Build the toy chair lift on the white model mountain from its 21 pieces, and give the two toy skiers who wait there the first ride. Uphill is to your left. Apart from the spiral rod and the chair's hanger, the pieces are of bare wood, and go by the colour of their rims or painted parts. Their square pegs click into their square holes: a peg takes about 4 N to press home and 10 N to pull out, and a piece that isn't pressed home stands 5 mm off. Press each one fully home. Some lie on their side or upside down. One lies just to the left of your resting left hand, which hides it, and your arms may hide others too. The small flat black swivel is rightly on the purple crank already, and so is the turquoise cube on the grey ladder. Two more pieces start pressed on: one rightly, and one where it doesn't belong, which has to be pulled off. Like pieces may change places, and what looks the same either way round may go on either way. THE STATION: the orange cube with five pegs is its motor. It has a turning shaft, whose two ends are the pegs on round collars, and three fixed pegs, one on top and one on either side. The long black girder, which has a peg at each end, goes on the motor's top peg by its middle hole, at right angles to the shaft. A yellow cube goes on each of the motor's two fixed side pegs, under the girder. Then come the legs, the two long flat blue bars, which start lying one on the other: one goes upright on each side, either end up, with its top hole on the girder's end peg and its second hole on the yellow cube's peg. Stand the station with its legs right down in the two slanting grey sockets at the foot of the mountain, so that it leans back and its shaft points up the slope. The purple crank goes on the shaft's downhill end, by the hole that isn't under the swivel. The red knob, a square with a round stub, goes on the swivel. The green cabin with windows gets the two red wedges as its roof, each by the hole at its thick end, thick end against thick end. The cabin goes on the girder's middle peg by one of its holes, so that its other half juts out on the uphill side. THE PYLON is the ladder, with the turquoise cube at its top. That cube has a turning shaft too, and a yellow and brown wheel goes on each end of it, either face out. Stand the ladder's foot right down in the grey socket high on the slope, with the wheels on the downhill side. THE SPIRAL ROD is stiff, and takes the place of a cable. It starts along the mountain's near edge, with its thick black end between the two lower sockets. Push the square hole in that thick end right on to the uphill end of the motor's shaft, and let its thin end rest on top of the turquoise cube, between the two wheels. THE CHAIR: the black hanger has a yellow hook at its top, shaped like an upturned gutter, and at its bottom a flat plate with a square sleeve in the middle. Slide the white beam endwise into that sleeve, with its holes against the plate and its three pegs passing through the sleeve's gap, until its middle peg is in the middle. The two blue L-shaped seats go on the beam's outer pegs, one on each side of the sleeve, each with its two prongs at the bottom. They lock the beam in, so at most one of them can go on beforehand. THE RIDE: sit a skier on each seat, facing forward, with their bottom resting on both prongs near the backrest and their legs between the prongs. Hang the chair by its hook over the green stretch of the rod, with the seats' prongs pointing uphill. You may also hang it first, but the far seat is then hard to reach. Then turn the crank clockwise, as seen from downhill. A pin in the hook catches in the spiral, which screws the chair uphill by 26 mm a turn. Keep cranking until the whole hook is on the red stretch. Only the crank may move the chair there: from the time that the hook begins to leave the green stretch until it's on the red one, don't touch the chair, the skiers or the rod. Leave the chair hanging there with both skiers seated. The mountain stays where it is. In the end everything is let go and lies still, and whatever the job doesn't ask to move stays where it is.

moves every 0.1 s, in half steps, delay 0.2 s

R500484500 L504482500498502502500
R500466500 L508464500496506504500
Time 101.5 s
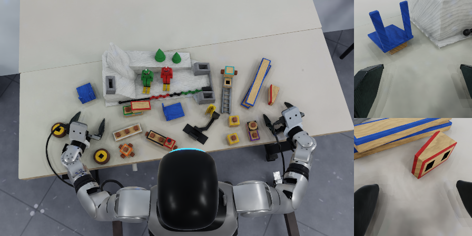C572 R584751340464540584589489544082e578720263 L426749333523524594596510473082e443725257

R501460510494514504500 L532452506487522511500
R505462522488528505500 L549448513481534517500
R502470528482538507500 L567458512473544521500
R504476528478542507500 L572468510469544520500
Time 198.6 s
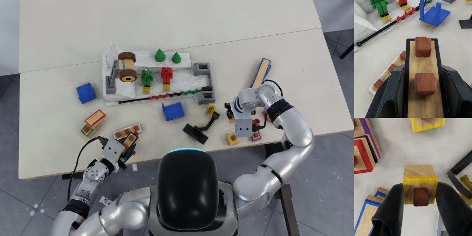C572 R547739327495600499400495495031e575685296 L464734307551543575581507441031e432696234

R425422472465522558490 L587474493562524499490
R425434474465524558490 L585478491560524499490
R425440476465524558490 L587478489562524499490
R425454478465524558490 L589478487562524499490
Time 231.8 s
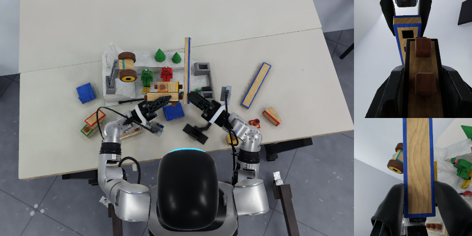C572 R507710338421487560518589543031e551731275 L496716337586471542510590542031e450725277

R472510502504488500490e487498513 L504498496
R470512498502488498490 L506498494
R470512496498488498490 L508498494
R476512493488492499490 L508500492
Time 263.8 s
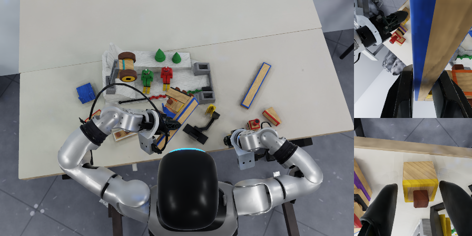C572 R547750312493597525403499475044e585703276 L501712313570570514436554554015e435687285

hold
hold
hold
R496498500500496500473
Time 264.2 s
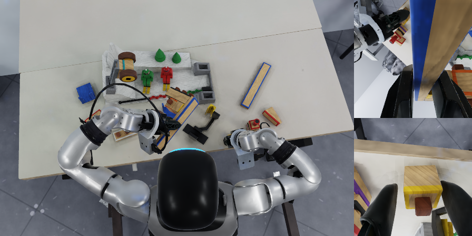C572 R547752312493597524403500475044e585704275 L501712313570570514436554554015e435687285

R498498500500498500473
R498498500500498500484
R498500500500500500487
R498500500500500500487
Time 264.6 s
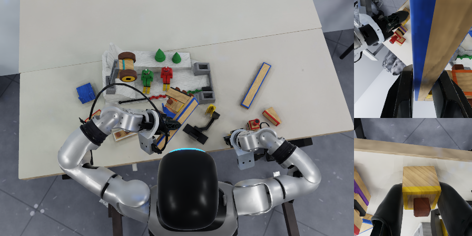C572 R547752312493597524404500474031e585704276 L501712313570570514436554554015e435687285

R498500500500500500487
hold
hold
hold
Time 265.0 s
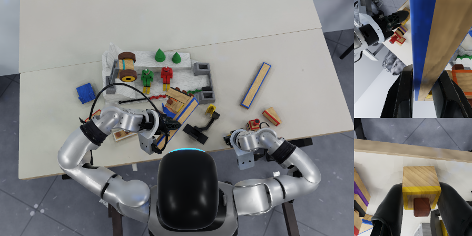C572 R547752312493597524404500474031e585704276 L501712313570570514436554554015e435687285

hold
R500482500 L500496502489496483490
R500466500 L500492504478490467490
R494450500497508514490 L495490510469486452490
R486442501496516530490 L495484514469484448490
R478446505498526546490 L495482516467484446490
R474454507499530556490 L495480516467484446490
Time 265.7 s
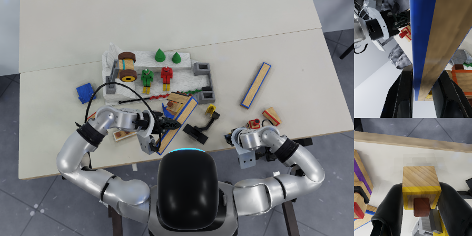C572 R547746312490597524403496476031e586701276 L501712313583556508446574541015e434690282

R471456510501532560490 L495482514467484446490
R475452517501532560490 L497478510467486444490
R473452519501532562490 L497478510465486444490
R475454519501534562490 L497478510465486444490
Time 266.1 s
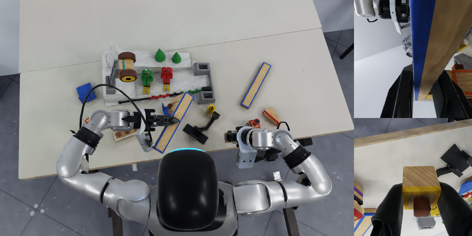C572 R542740311465591524406466493031e588699269 L500710315595529508470593518015e433695279

R477454517501534560490 L497478512465484444490
R479454515499534560490 L495480510465486444490
R479456513499532560490 L495480510463486442490
R479458513497532560490 L493482510463486442490
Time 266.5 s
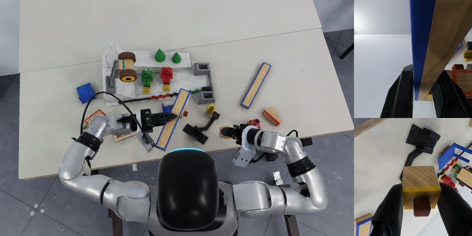C572 R537733313440573533425434511031e587705261 L500708317599500515501600496015e433700277

R479458511497532558490 L493482510463486444490
R477458509497532558490 L494482508463486444490
R478460507497532558490 L496482508463488444490e511544481
R478460507497532558490 L496482504463488442490e515546479
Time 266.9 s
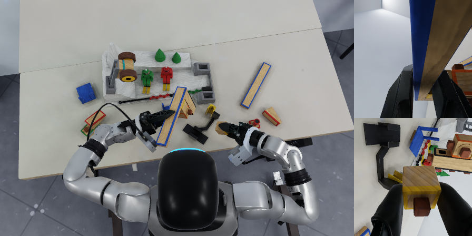C572 R533727315426550545457413525031e583712254 L499705320592473528534591476015e434706275

R480460507497532558490 L494480506465488442490
R476462505495530560490 L494478506467488444490
R468464508495526556490 L496480504467490444490
R461466512495524550490 L496486502467490446490
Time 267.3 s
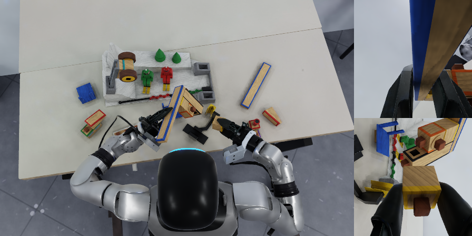C572 R529719317424523561496405531031e576719247 L497704322576453545564567463015e436714272

R453474516496516530490 L498488500469492452490
R449480515497506512490 L498488498472494456490
R464492508 L502492494483498473490
R480502499 L504494492493502486490
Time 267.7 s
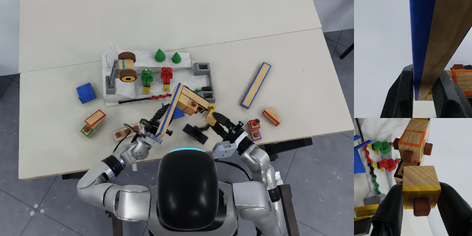C572 R522713321429504571526408531031e566726246 L496701324553443563585534460015e439719270

R492506496 L507496490498504496490
R492502494 L507496488500506496490
R494500494 L507496486500506496490
R494500494 L507496486500506496490
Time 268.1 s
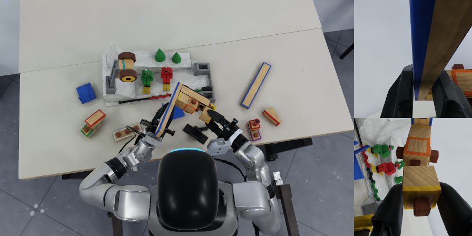C572 R520713322429505571525409532031e565728248 L495701325549442566587529461015e440720269

R496500496 L507496490
L504496492
L502500496
hold
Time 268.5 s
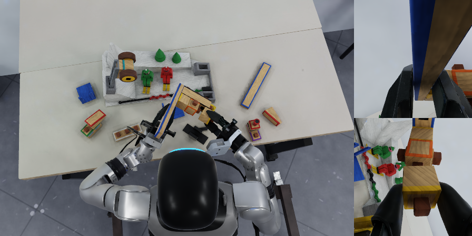C572 R520713321429505570525409532031e565728248 L496701324549442565587527459015e440720269

hold
hold
hold
R502494498502500500490
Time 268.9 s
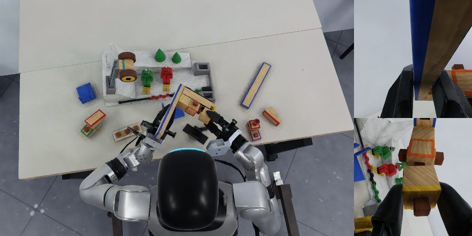C572 R520713321429505570525409532031e565728248 L496701323549441564587527458015e440720269

R506488494
R504488498
R498490502
R494494506
R492496504
R494498504e484508505
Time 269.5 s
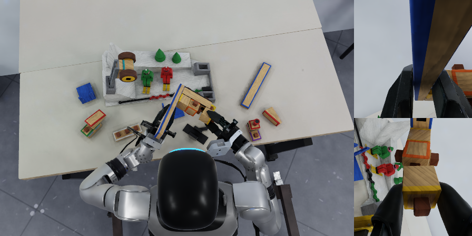C572 R520711321429505570525408532031e565728248 L496701323549442565587527458015e440721269

R494498504e484508503
R496502506
R498510508
R497514510
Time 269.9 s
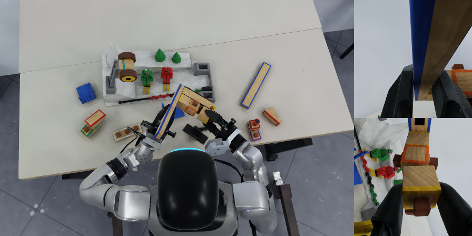C572 R519711321429505570526409532031e563729249 L496701323549442565587527458015e440721269

R495514510
R495514510
R495514510
R497512510 L500496498
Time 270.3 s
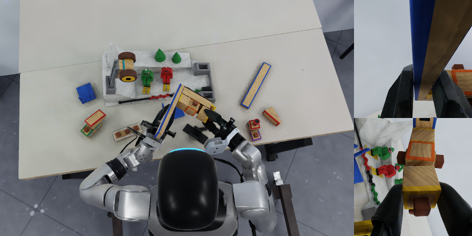C572 R518713323429505570525408532031e562729249 L496701324549442565587527459015e440721269

R500512508 L500494496
R500508504504498506490 L502494496
R500506504509494515490e496502500 L502494496
R500502502511492519490 L502494496
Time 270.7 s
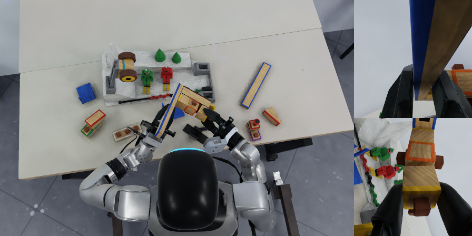C572 R518714324428503570526408530031e562730250 L496702324549443566587527460015e440720269

R502500500511490521490 L502494496
R500496498511490521490 L502494496
R500494498511490521490 L502496498
R494490504507490512490
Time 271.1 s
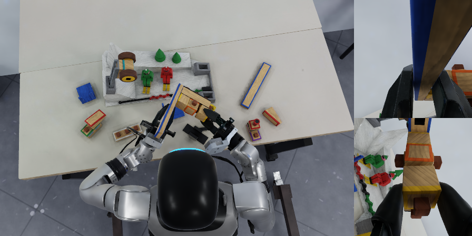C572 R517714323426490566534409525031e562730250 L496701324549442565587527459015e440720269

R488484507504490506490
R483484509506492500490
R481484509508492498490 L502504500
R486486507508494498490 L504506498
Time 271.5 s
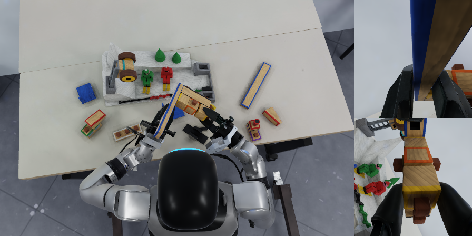C572 R516712324424482562539411522031e562730252 L495700324548441565588526459015e440720269

R486488505506494498490 L508508496
R490490501498494504490 L508508496498504506490
R490490501492492508490 L510508495498504506490
R492490500494492508490 L510508495500506506490
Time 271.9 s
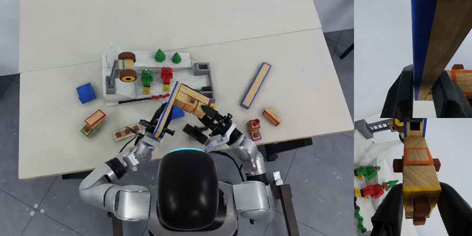C572 R515711325422482561538410521031e562730255 L494699325546440566589525461015e440720269

R494488500500494504490 L508506494
R500492496504500502490 L508506494
R504496492504502502490 L508506494
R509498490506504500490 L506506494
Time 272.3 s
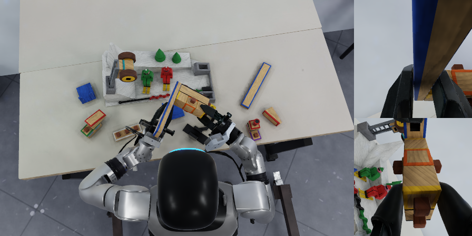C572 R515711326422484560538411526031e562730255 L495700325547441566588526461015e440720269

R504496494506502500490 L504504496
R504498494504502500490
R506500494502504500490
R510504493500506500490
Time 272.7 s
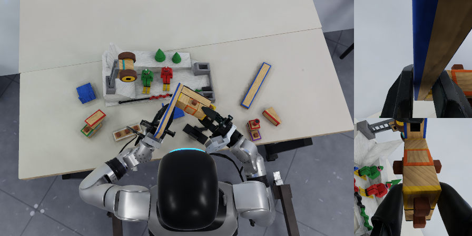C572 R516712324423483561539411524031e562730253 L496700324549441565587527459015e440720269

R508500496 L498500502
R504498500 L494500506
R502498502 L494498506
R502498502 L494498506
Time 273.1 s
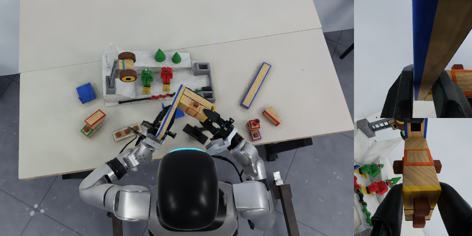C572 R517713323424483563540412524031e562730251 L497701323551442563586528457015e440720269

R504498502 L494500506
R504498502 L494500506
R502498502 L496500504
R502498502 L496500504
R502498502 L496500504
L496500504
L496500504
hold
R502500502500500500515
R502500502500500500515
R502500500500500500511
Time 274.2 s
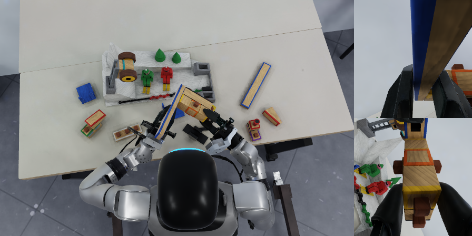C572 R517713323424483563540411523033e562730251 L496701323550441564586528458015e440720269

R496500498 L504500498
R496500498 L504500498
R496500498
R496500498
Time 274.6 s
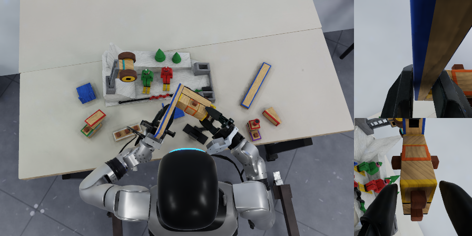C572 R518712324425483564540411523044e562730251 L496701324550441564587528458015e440720269

R496500498
hold
R513504485 L486492495
R530508472 L470484492
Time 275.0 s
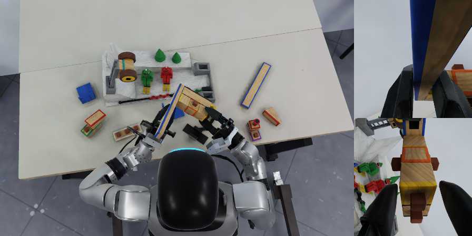C572 R517713323425483564540411523044e562730251 L496701324550442564586528458015e440720269

R556506463498504502506 L454478492
R572502464500506506506 L448472493500502496490
R599484487491518514500 L430470490
R618468512485528521500 L417466488
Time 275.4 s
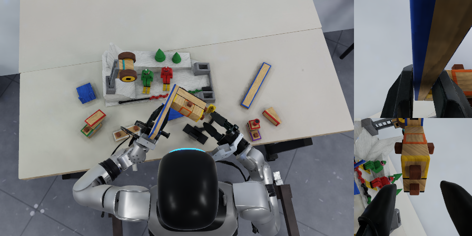C572 R523714318425484564540412525048e565727246 L491699323551443564586529458015e436716267

R633460531478540529500 L437490485
R638460539474548533500 L463514486504500494490
R632470539472550535500 L507532488
R624476539470550534500 L532536492504500502490
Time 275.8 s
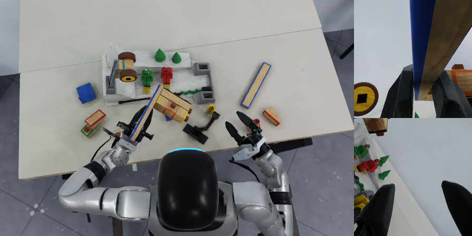C572 R541710320438482576555420525050e570721240 L480697321551443564586527457015e431708264

R610486536470550534500 L530524498
R602492536468550534500 L514518501502498506490
R588500533468550532500 L502508500
R580508530468550530500 L500506500
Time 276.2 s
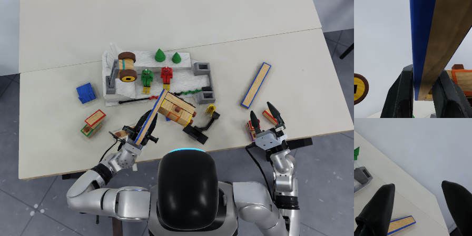C572 R561706327466486593577439519050e573718239 L483701319550441563586527457015e434714263

R565514525470548530500
R557518523470548528500
R545524520469546526500
R539530518469544524500
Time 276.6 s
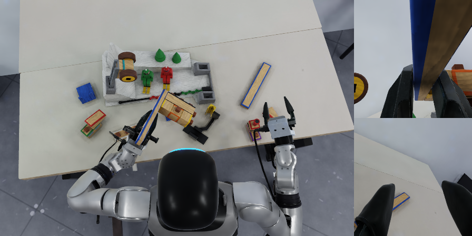C572 R572708332493499600591459506050e574719243 L484701319551441563586528457015e434714263

R531538514469544524500
R527544511469544524500
R518552509467544526500e467526596
R512558509465546526500e446524603
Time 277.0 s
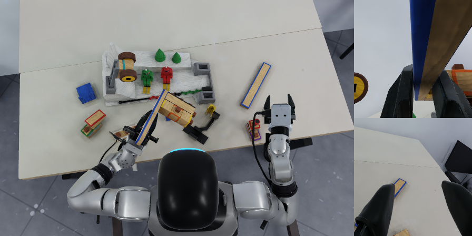C572 R576711337515515598596475489050e574723256 L484702319551441563586528457015e434714263

R504558506467540524500
R498556504471534520500
R498552500473530515500
R492548504475530515500
